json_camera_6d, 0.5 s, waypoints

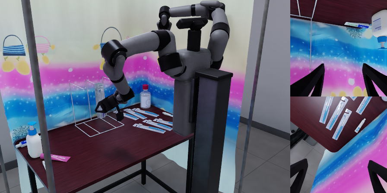R 109 -254 1684, -3 93 37, 14 -36 92, 89. L -242 65 1480, -75 40 53, -43 31 -85, 55. Camera 811, 0 -94 -34
{"right": {"position": [0.109, -0.254, 1.684], "rotation": [-0.990, -0.074, 0.117, 0.136, -0.360, 0.923], "gripper": 0.089}, "left": {"position": [-0.242, 0.065, 1.480], "rotation": [0.508, 0.859, 0.060, -0.429, 0.313, -0.848], "gripper": 0.055}}

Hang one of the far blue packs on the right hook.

{"right": {"position": [-0.042, -0.184, 1.785], "rotation": [-0.979, -0.191, -0.067, 0.031, -0.467, 0.884], "gripper": 0.089}, "left": {"position": [-0.243, 0.067, 1.474], "rotation": [0.514, 0.856, 0.052, -0.425, 0.307, -0.852], "gripper": 0.056}}
